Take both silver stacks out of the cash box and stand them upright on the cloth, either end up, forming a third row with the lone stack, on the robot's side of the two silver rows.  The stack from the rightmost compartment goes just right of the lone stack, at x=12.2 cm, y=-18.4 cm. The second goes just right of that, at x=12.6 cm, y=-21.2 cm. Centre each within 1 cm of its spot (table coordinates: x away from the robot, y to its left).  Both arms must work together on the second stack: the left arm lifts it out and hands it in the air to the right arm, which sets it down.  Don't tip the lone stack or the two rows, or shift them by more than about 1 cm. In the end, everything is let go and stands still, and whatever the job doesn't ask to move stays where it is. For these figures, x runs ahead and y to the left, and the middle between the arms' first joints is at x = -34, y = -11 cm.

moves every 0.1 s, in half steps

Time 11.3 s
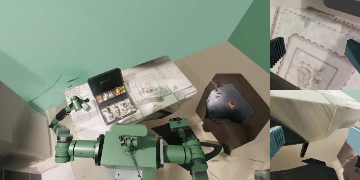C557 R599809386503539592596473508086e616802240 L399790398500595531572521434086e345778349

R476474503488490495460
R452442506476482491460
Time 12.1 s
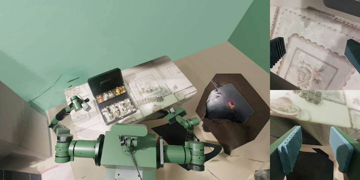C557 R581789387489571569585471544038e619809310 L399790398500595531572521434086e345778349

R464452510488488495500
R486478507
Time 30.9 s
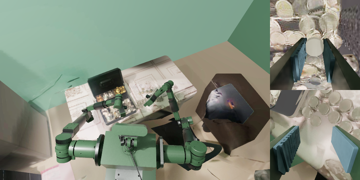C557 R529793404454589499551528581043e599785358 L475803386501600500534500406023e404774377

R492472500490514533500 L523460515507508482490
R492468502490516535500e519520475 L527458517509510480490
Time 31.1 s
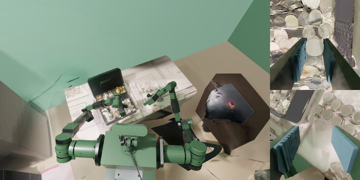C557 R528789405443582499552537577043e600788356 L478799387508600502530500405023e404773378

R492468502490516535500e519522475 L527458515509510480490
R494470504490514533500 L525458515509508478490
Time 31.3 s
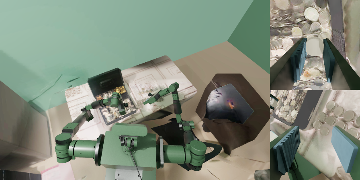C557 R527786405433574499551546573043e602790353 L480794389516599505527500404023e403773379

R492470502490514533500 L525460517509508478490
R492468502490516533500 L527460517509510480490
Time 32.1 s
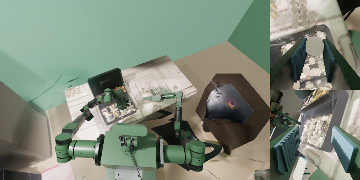C557 R523773406408537509535575555043e596801339 L491777395545588512514507401023e401773378

R492468502490516535500 L525458515509508478490
R492468502490514533500 L525458515507510478490
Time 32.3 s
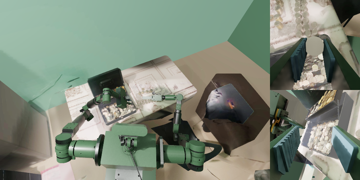C557 R522769407404523514527583549043e591805333 L494771397555582514511509401023e401774378

R492468502490514533500 L525460515507510480490
R492468502490514535500 L527460515509510480490
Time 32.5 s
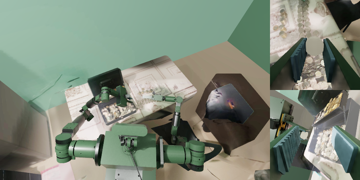C557 R521765407402511519519587545043e587807328 L497767399562578514508512401023e400774377

R492468502490514535500 L527460515509510478490
R494468504490516533500 L527458515507508478490
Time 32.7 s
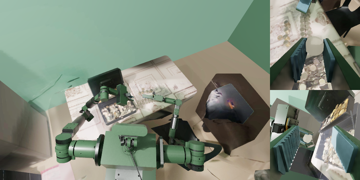C557 R521761408403500524510591541043e581809323 L500763401568572514505515401023e400775377

R494468504490516533500 L525458515507508480490
R492468502490514535500 L525458513507510480490
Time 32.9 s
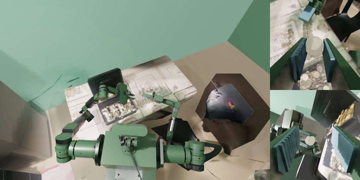C557 R520758408405489530501593537043e575810318 L502758402574566514503517402023e400776376

R492468502490514535500 L527460513507510478490
R494468502490514535500 L527460515509510478490
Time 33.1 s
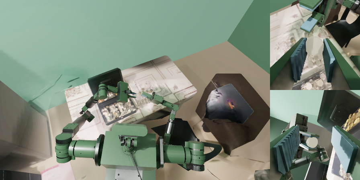C557 R519754409409479535491594534043e568810313 L505754404579559513501520402023e401777375

R494468502490514535500 L527458515509508480490
R494470502490514533500 L525460513507508480490
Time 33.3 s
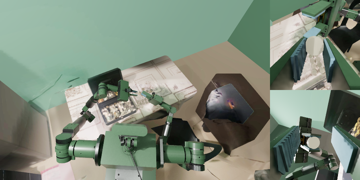C557 R519752409413471539483593532043e562810309 L507751405583554513500523403023e401778375

R494472502490516533500e449496444 L523464511507510478490
R494476502490516535500e457496440 L518470509507510478490
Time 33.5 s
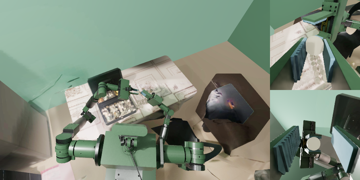C557 R519748410421460547472591529043e555809302 L510746406589545510498526404023e402779373

R496482502490514533500 L516474507507510480490
R498490500493508518500 L508486504503506488490
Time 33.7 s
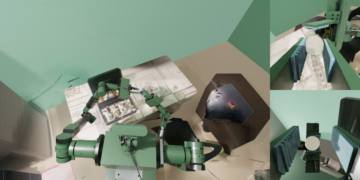C557 R518746410428454552464589528043e551808297 L512744407592539508496529404023e403781372

R498498500498502506500e497500490 L502496502
Re510504499
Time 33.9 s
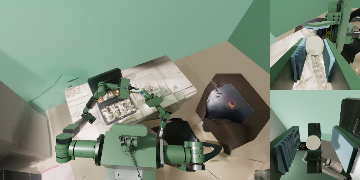C557 R518746410429453553462588528043e550808296 L512744407592539508496529404023e403781372

hold
hold
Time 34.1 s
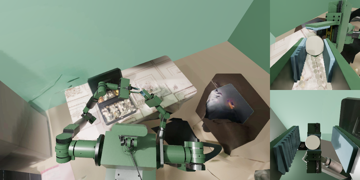C557 R518746410429453553462588528043e551808296 L512744407592539508496529404023e403781372

hold
R498498498
R496494498
R494494498e530514496
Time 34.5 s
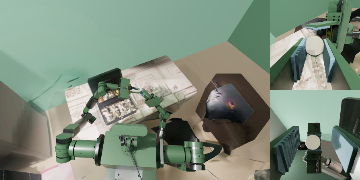C557 R517746410429453553462588528043e552809295 L512744407592539508496529404023e403781372

R494494498e540518496
R494498498
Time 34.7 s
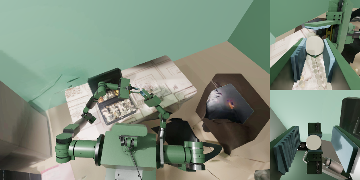C557 R517745410429453553463588528043e555810295 L512744407592539508496529404023e403781372

R494496498
R494494498e522508497
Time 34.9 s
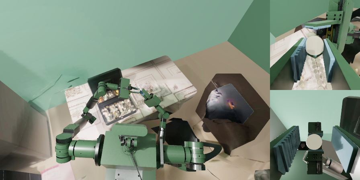C557 R516745409429453553463588528043e556811295 L512744407592539508496529404023e403781372

R496496498e530512498
R496500498
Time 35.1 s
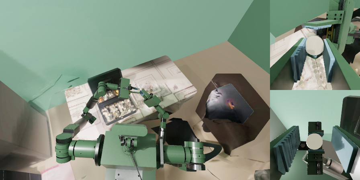C557 R516744409429453553463588528043e559812295 L512744407592539508496529404023e403781372

R494498498
R492496500
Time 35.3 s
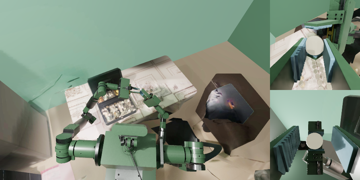C557 R515744409429453553463588528043e559812295 L512744407592539508496529404023e403781372

R492496500e520506499
R494496498e526508499
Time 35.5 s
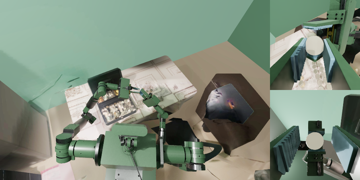C557 R514744409429453553462588528043e560812295 L512744407592539508496529404023e403781372

R494500498
R492498498
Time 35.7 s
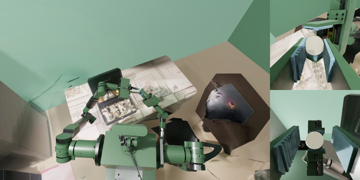C557 R514744409429453553463589528043e561813295 L512744407592539508496529404023e403781372

R494496500
Re512504499
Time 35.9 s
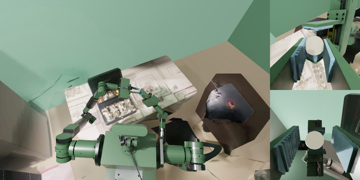C557 R513743409429453553463589528043e561813295 L512744407592539508496529404023e403781372

Re514504499
hold
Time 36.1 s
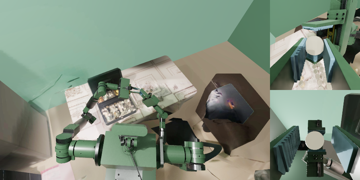C557 R513743409429453553463589528043e563813296 L512744407592539508496529404023e403781372

hold
hold
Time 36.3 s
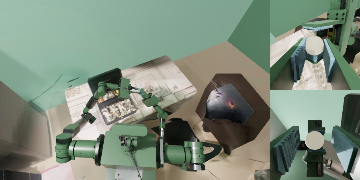C557 R513743409429454553463589528043e563813296 L512744407592539508496529404023e403781372

R500500500498500500460
R500500500498500500460
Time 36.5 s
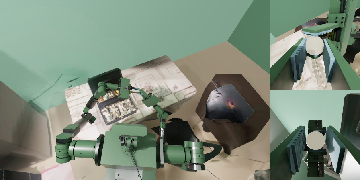C557 R513743409429454553462589527028e563813296 L512744407592539508496529404023e403781372

R500500500500500500472
R500502500500500500478
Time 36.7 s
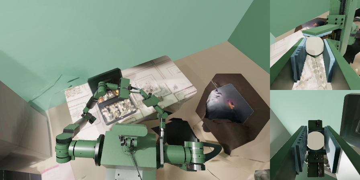C557 R513743409429454553462589527022e563813296 L512744407592538508496529404023e403781372

R500500500500500500478
R500500500500500500478
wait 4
L500500500500500500524
L500500498500500500524
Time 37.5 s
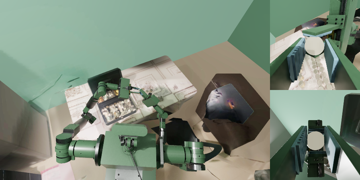C557 R513743409429454553462589527022e563813296 L512744407592538508496529404036e403781372

L500500500500500500519
hold
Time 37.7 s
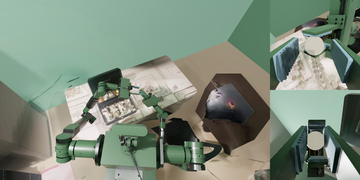C557 R513743409429454553462589527022e563813296 L512744407592538508496529404046e403781372

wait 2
L488486499500500500509
L474470497500500500509
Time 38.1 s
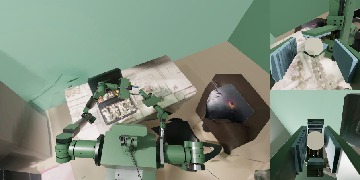C557 R513743409429454553462589527022e563813296 L510742407592538507496528404054e402781372

L452446496500500500518
L436426495500500500516
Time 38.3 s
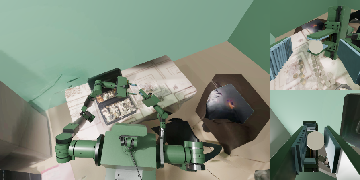C557 R513743409429454553462589527022e563813296 L507738406592538507496528404066e400778374

L436426495502498500505
L442434497
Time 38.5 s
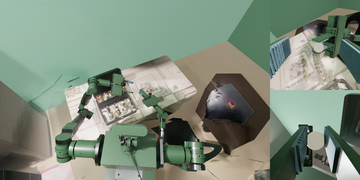C557 R513743409429454553462589527022e563813296 L498728406592538508496528404070e396773378

L468464500
L492490500
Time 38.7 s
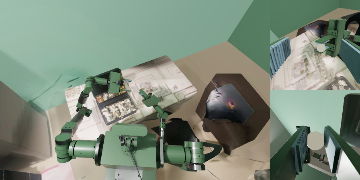C557 R513743409429454553462589527022e563813296 L495724406592538509497530405070e394770379

hold
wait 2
R479498489509496490490e511502511
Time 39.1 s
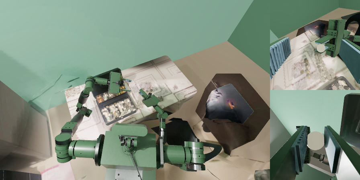C557 R512743409428454552464589528022e564813297 L495724406592538509497530405070e394770379

R430502463532486460490e549506552
R387530434558474423490e597504599
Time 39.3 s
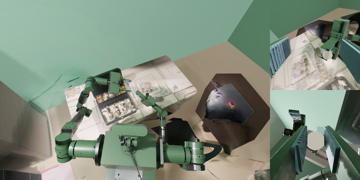C557 R503744403417462540479589540022e570813303 L495724406592538509497530405070e394770379

R386588422581464392490e639488639
R437660439590460371490e664460662
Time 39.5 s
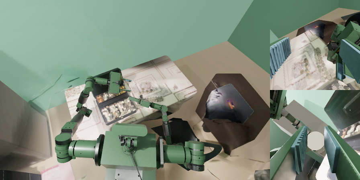C557 R492756395402493519507575566022e585811318 L495724406592538509497530405070e394770379

R523712485587462363490e678430659
R616720536577468366490e675406637
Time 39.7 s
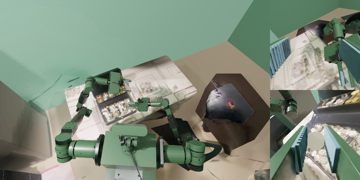C557 R497780394408537510526541587022e603803334 L495724406592538509497530405070e394770379

R680682571560476381490e656398606
R688622577541486406490e620408572
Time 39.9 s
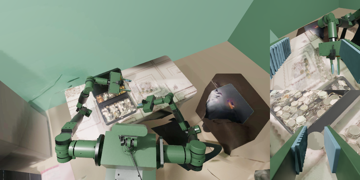C557 R516797402429569514530511595022e618794343 L495724406592538509497530405070e394770379

R633562553523494443490e574440538
R555520521507498478490e529476513
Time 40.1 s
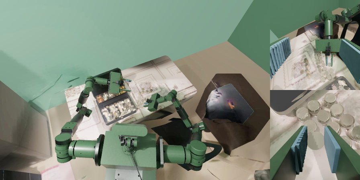C557 R527802406440578518530501596022e624788347 L495724406592538509497530405070e394770379

R510502505
hold
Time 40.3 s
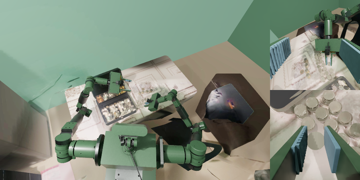C557 R528802406442579518529500596022e624788347 L495724406592538509497530405070e394770379

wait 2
R500502498
R498506498502502502490
R496508498
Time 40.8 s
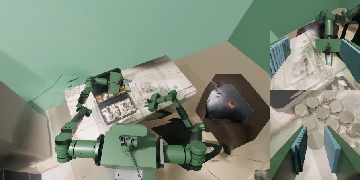C557 R528803406441579518530500596022e624788347 L495724406592538509497530405070e394770379

R498506498
R500504498
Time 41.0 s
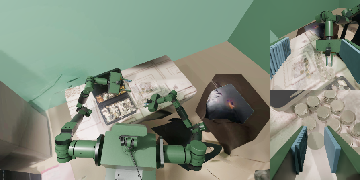C557 R528804406441579519530500595022e625789346 L495724406592538509497530405070e394770379

R500506500
R500508500
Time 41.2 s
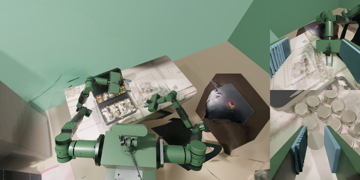C557 R527804406441579519530500595022e625789346 L495724406592538509497530405070e394770379

R500508500
R500508500
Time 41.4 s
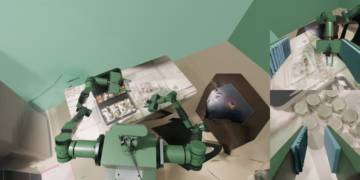C557 R527805406441579519530500595022e625789346 L495724406592538509497530405070e394770379

R500506500
R502508500
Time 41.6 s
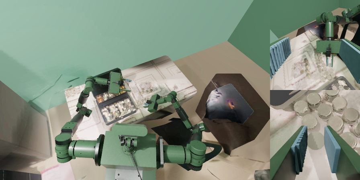C557 R527805406441579519530500595022e625790345 L495724406592538509497530405070e394770379

R500508500
R500508500
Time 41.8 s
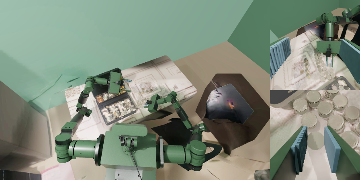C557 R527806406441579519530500595022e625790345 L495724406592538509497530405070e394770379

R500506500
R502508502
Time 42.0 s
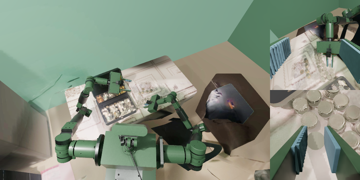C557 R527807406441578519530499595022e625790344 L495724406592538509497530405070e394770379

R500500500
R500500500
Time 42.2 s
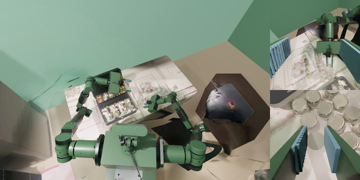C557 R527807406441578519530499595022e625790344 L495724406592538509497530405070e394770379

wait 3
R500502500500500500514
R500502500500500500509
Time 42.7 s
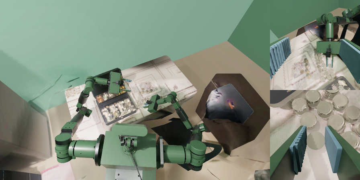C557 R527807406441578519530499595029e625790344 L495724406592538509497530405070e394770379

R500502500500500500506
hold
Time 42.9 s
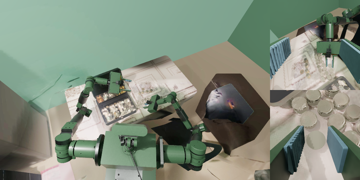C557 R527807406441578519530499595031e625790344 L495724406592538509497530405070e394770379

hold
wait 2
R500480500
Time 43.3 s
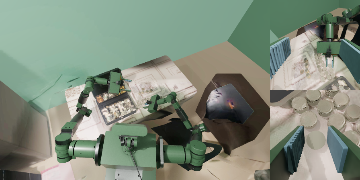C557 R527807406441579519530500595031e625790344 L495724406592538509497530405070e394770379

R500464500
R524440491500500500524
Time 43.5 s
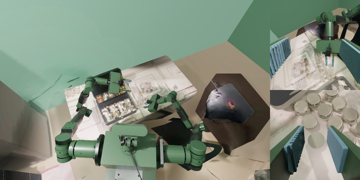C557 R528803405441579518530500596038e625788346 L495724406592538509497530405070e394770379

R547424482500500500524
R559416481500500500525
